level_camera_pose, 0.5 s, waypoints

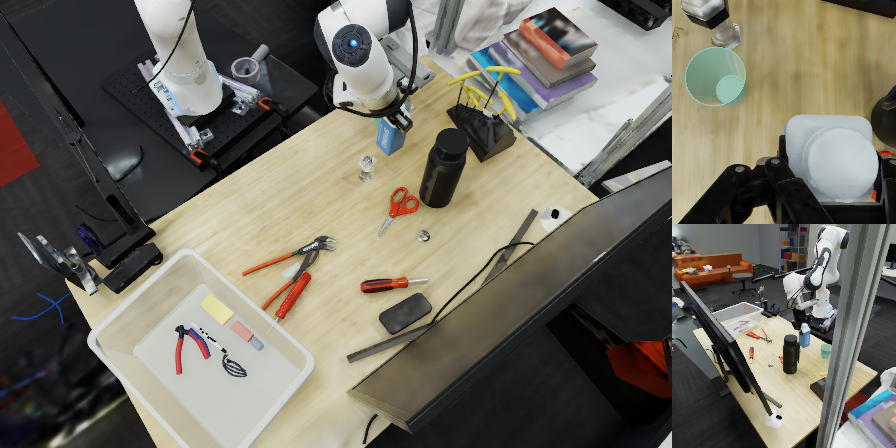R 137 833 707, 34 89 29, 62 2 -78, 52. Camera 1029, 0 89 46, 100 0 0
R534708427534589529562502422052

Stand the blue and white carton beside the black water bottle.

R539724421539590519544500410013
